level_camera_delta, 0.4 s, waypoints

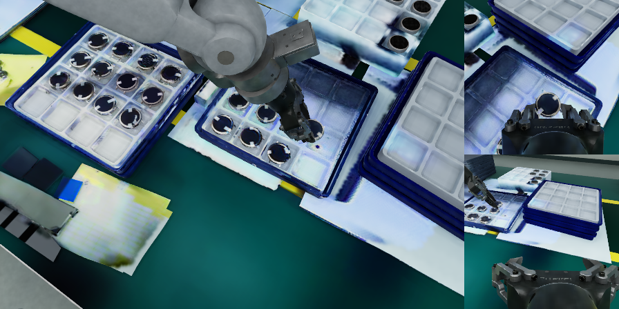R 252 485 -43, 26 60 76, 95 -3 -30, 102. L 144 571 329, 52 85 5, 9 0 -100, 45. Camera 650, 0 90 44, 100 0 0

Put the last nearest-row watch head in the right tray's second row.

L539526501501480500489
